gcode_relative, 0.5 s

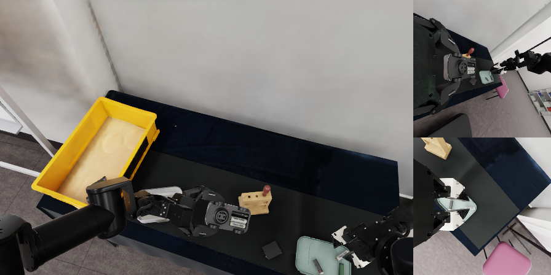R 506 -337 53, 13 -9 -99, -67 -74 -2, 29. L 452 61 193, 30 -79 -53, -90 -5 -43, 76. Camera 179 20 1058, 51 17 -84, 31 -95 0

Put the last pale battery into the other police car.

T1 G91 G1 X-3.9 Y-8.9 Z-1.9 A0.1 B0.8 C0.4 S29.3
T2 G91 G1 X0.0 Y0.0 Z0.0 A0.0 B0.0 C0.0 S35.7
